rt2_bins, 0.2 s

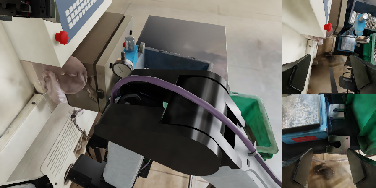R 240 67 41, 93 -19 -33, -24 -96 -11, 74. L 275 257 427, 82 -1 -58, 1 -100 2, 87. Camera -78 37 617, 68 3 -73, 8 -100 3

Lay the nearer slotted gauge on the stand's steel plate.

0 128 128 128 128 128 128 36 128 128 128 128 128 128 0
